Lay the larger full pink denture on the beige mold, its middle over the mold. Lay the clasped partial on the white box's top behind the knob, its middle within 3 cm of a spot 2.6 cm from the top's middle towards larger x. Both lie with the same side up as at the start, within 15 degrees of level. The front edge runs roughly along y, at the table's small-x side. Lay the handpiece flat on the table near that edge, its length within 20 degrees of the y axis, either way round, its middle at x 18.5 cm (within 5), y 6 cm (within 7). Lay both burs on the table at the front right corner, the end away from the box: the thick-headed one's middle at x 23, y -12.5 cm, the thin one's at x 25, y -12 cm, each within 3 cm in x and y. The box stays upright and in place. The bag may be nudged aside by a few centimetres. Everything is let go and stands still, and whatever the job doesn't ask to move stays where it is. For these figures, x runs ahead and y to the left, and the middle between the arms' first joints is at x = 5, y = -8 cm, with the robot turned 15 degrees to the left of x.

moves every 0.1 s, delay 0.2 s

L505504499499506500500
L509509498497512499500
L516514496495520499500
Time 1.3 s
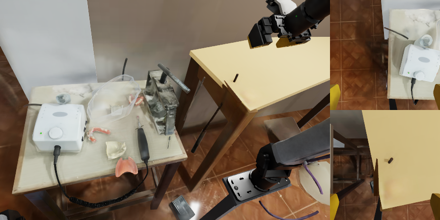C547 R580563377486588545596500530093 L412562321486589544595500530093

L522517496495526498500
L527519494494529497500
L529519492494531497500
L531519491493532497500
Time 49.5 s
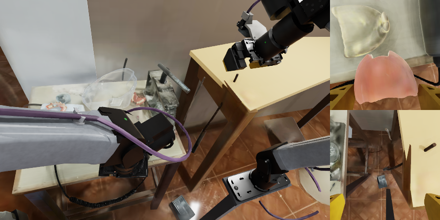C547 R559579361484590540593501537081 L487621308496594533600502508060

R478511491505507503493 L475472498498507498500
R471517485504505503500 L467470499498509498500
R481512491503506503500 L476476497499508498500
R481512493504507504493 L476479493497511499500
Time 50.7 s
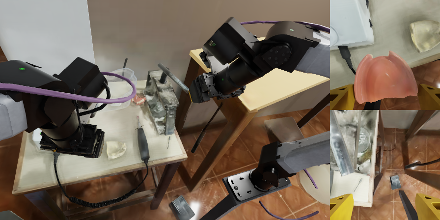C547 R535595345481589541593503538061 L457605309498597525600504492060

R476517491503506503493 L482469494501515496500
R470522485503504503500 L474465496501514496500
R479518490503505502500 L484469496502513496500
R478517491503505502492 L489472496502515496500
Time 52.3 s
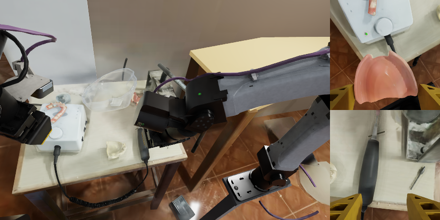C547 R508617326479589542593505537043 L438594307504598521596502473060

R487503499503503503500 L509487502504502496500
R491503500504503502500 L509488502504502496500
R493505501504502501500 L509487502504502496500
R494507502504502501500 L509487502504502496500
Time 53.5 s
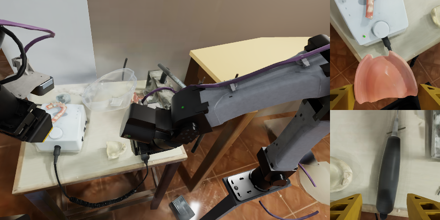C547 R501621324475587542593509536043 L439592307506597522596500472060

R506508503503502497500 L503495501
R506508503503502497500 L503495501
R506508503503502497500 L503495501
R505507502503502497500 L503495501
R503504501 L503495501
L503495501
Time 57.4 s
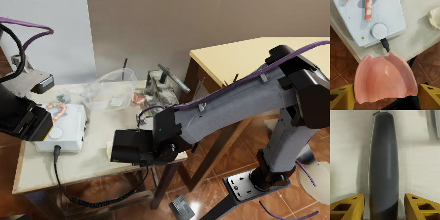C547 R501633322487587548597502523033 L440590307507597523596500472060

R499501501500500501488
R500501501500500501488
R501501501500500500494
R501501501500500500494
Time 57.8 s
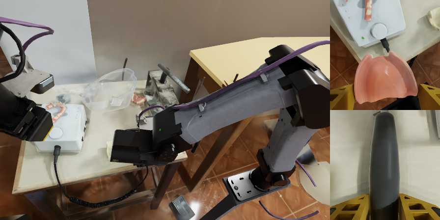C547 R501633322486587548597503523024 L440590307507597523596500472060

R501501501500500500494
R501501501500500500504
hold
R501502501
R501502501
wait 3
R501494501
R501487501
R501474500
R500461500
R500449498500493501500
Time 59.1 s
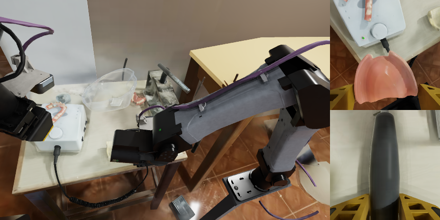C547 R501633322487587548597502523024 L440590307507597523596500472060

R498440497500486503500
R499447495499478503500
R499460494499474502500
R501475494500471500500
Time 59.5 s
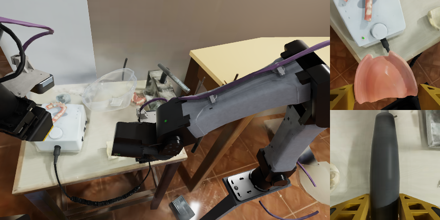C547 R502622322482587546595503531024 L440590307507597523596500472060

R502485495500470499500
R497485495499469502500
R490480496499469505500
R487475496499469507500
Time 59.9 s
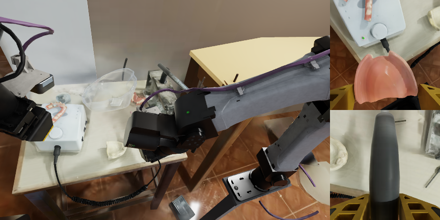C547 R506621320477589540584497555024 L440590307507597523596500472060

R485473496498468508500
R485473496498468508500
R486473495498467508500
R486473494498467508500
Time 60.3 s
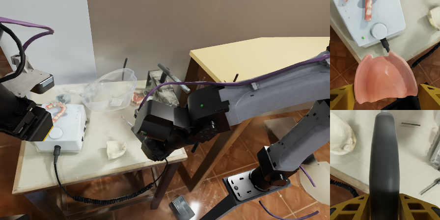C547 R506619321468590531567498575024 L440590307507597523596500472060

R485473493498466509500
R485472493498466509500
R485472492498466510500
R485472490498466510500
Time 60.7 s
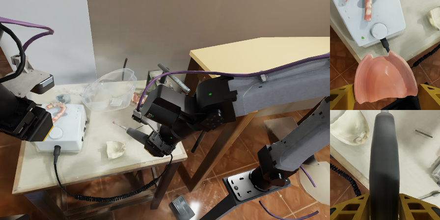C547 R506617321463591517541500591024 L440591307507597523596500472060

R484472489498465511500
R484472488498465511500
R483472488497465511500
R482475486497465511500
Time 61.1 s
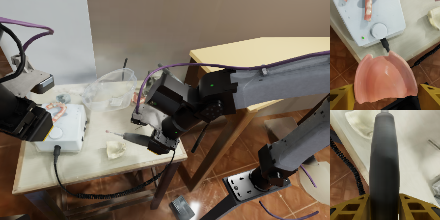C547 R506617321460592505515501599024 L440591307507597523596500472060

R482478484497465511500
R482486483497468509500
R483492482496470508500
R484495485496476508500
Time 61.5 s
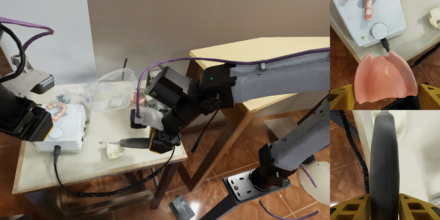C547 R505618318459591493487502599024 L440591307507597523596500472060

R483492489496482509500
R483490492496486510500
R482489493496489510500
R482490494496492510500
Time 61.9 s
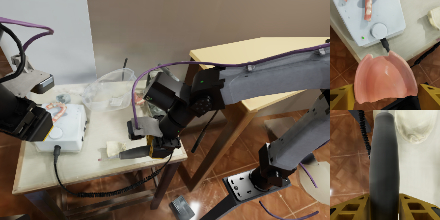C547 R505621317462592486474504597024 L440591307507597523596500472060

R483491495496493510500
R484493495496494510500
R485493495496495509500
R487492494495495508500
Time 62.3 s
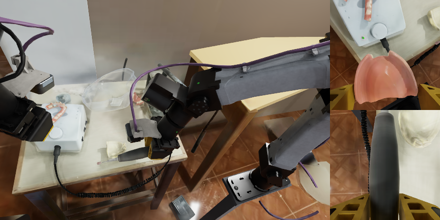C547 R504622317462591485471503596024 L440591307507597523596500472060

R486490494495495508500
R487488494495495509500
R487487494496496509500
R487487494496496508500
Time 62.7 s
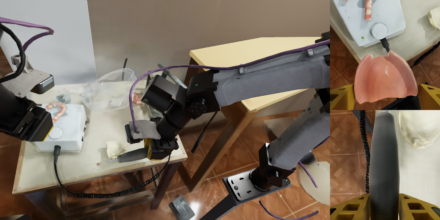C547 R503624317462591485470503595024 L440591307507597523596500472060

R487487494496496508500
R487487494496496508500
R487487494496496508500
R487487494496496508500
R487486494496496508500
R488487495496496508500
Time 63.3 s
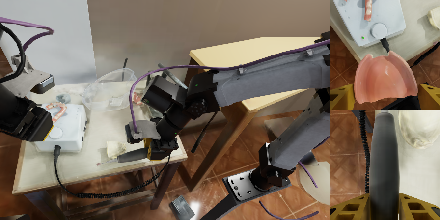C547 R503624317461591485470503595024 L440591307507597523596500472060

R490488496497497506500
R491489497497498506500
R492490497498498505500
R492490498498498505500
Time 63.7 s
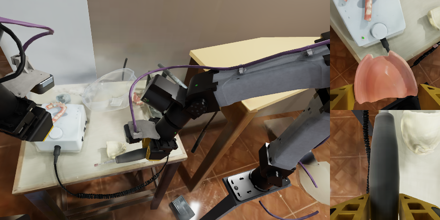C547 R502623316459590482469504595024 L440591307507597523596500472060

R493490498498498505500
R493490498498498505500
R493490498498498505500
R493490498498498505500
R493490498498498504500
R493491498498499504500
R494492498499499504500
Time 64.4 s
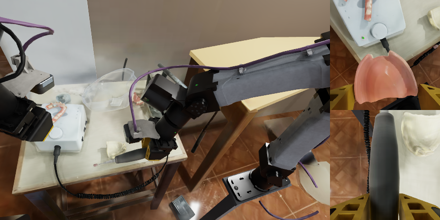C547 R502623316458589481468505594024 L440591307507597523596500472060

R494492499500499503500
R495492500500500503500
R495492500
R495493499
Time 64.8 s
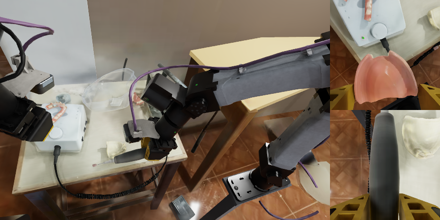C547 R501623315458589480467505594024 L440591307507597523596500472060

R495500501
R495507502
R495514503
R497520503
R499519502
R499516501
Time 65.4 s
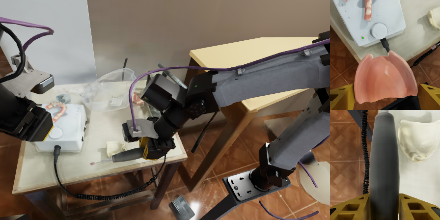C547 R500626317456588481468504595024 L440591307507597523596500472060

R498512501
R498512500
R500513500
R501514500
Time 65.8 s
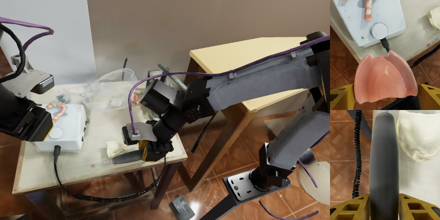C547 R499629317455587481468504595024 L440591307507597523596500472060

R501514500
R501513500
R502510499499499499527
R502508499499499499527
